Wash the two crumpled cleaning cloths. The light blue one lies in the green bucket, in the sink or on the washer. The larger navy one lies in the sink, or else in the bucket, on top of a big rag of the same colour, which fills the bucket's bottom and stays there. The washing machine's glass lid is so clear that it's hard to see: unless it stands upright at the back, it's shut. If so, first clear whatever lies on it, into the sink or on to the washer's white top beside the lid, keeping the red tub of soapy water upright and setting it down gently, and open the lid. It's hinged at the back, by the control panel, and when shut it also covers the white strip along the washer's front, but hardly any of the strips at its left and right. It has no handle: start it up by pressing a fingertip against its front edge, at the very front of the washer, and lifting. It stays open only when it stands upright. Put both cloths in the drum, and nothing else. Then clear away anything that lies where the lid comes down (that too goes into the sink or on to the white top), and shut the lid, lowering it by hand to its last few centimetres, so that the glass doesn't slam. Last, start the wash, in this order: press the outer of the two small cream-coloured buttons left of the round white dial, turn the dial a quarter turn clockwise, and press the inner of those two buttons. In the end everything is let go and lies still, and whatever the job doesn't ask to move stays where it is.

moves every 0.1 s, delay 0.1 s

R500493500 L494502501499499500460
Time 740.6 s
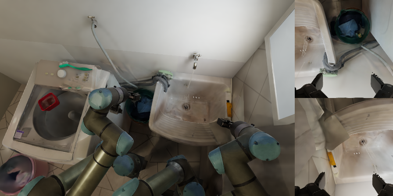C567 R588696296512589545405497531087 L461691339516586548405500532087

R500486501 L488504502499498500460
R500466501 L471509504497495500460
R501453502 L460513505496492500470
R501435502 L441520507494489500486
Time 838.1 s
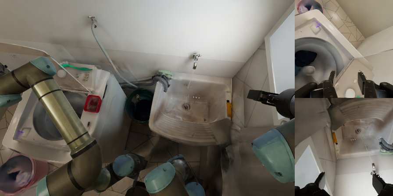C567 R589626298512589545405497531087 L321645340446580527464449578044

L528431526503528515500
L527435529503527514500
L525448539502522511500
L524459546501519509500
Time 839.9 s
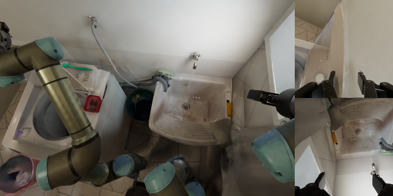C567 R589626298512589545405497531087 L338619370448565555515443581044

L501518502
L501515502
L500511501
L501505501
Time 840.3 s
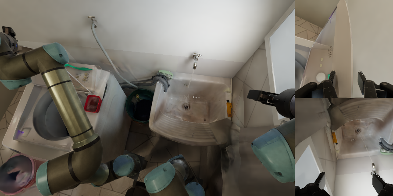C567 R589626298512589545405497531087 L338625371448565555515443581044

hold
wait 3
L500500496
L499500493501501499500
L497500489501502498500
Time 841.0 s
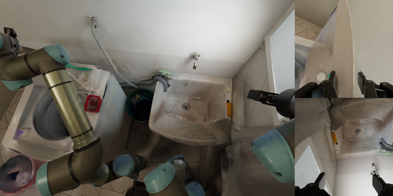C567 R589626298512589545405497531087 L338625370448565556515443581044

L496500487501502497500
L496501484500502497500
L496501481
L495502480500502497500
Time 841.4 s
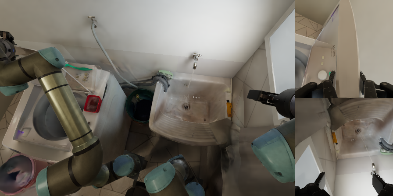C567 R589626298512589545405497531087 L337625365452566557515442580044

L495502480501502497500
L494503477501502496500
L494503474501502497500
L492505465501504495500
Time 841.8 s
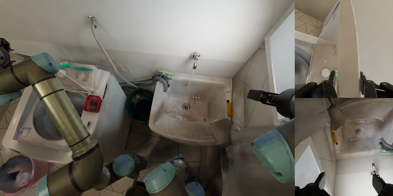C567 R589626298512589545405497531087 L335626357456567559514440579045

L490507459502505494500
L488511448502506492500
L487515443502506491500
L486519438503507490500
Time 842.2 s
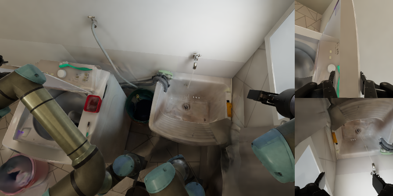C567 R589626298512589545405497531087 L331630340466569564514437576045

L486521439504508490500
L486525440505509490500
L487527441505509490500
L487531443506509489500
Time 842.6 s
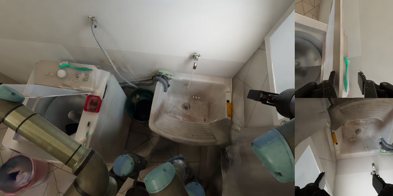C567 R589626298512589545405497531087 L326638317483569571513431571045

L487533445506509489500
L487536447506510490500
L487539448505510491500
L488542450506509491500
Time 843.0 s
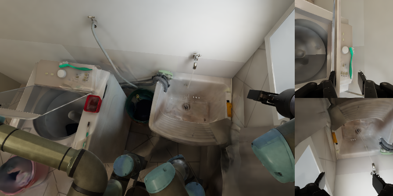C567 R589626298512589545405497531087 L322651297500565576512424564045

L488544453507508492500
L489545456509508493500
L489548458509508493500
L490551460510508493500
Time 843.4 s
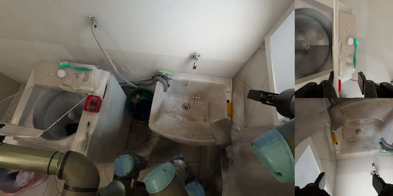C567 R589626298512589545405497531087 L319668280515556581510417555045

L490553462509508493500
L491554466510508494500
L491555468509508494500
L491557472509507495500
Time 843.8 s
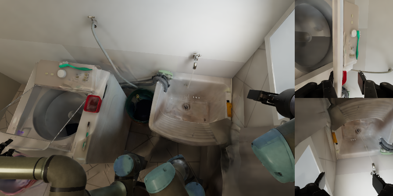C567 R589626298512589545405497531087 L316688267528544585508411544045

L491559473509506496500
L492560477508504497500
L493560479507503497500
L494555485506502498500
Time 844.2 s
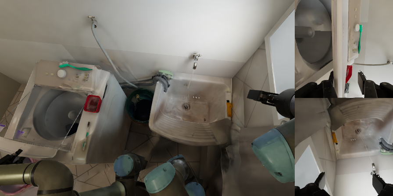C567 R589626298512589545405497531087 L313710259535534587506406534045

L495551487506501498500
L496545491505501499500
L496541492504500499500
L497536495
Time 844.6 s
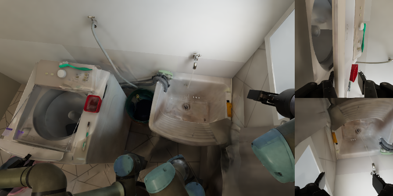C567 R589626298512589545405497531087 L312727255538528588505404528045

L498532496
L498527497
L499523498
L499519498
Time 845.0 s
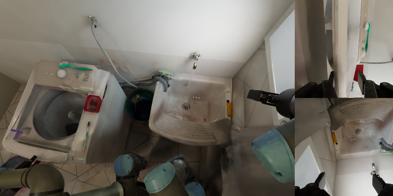C567 R589626298512589545405497531087 L312737254537527589505404528045

L499517499499500500500
L499514499
L500513499
L500509500
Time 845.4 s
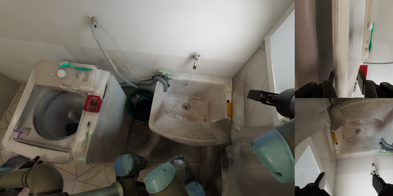C567 R589626298512589545405497531087 L312743253537528588505404528045

L500508500
L500506500
L500506500
L499504498
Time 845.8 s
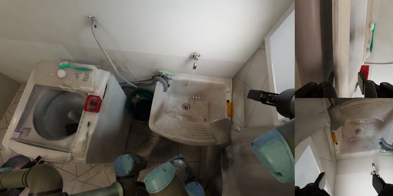C567 R589626298512589545405497531087 L312745253537528588505404528045

L499502496
L499501495
L498500494
L498500494
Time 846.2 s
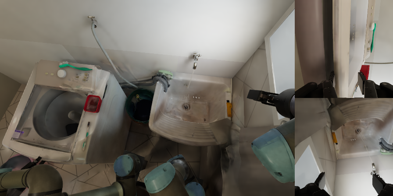C567 R589626298512589545405497531087 L312746252537528588505404528045

L498499494
L498499494
L498500494
L497500491
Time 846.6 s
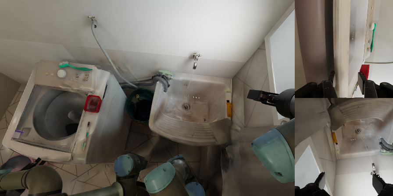C567 R589626298512589545405497531087 L311746250537528588505404528045

L497500490
L498501492
L499501497
hold
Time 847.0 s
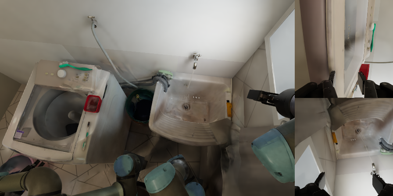C567 R589626298512589545405497531087 L311745248537528588505404528045

hold
L499494498500500500460
L499488497500500500460
L499472496500500501460
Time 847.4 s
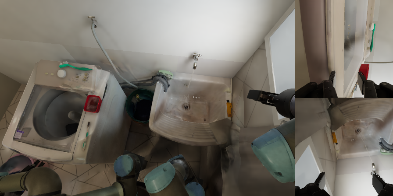C567 R589626298512589545405497531087 L310744247537528588505404528027

L499459497499500501472
L498452508497499502489
L498455519495498502495
L498466543492496505500
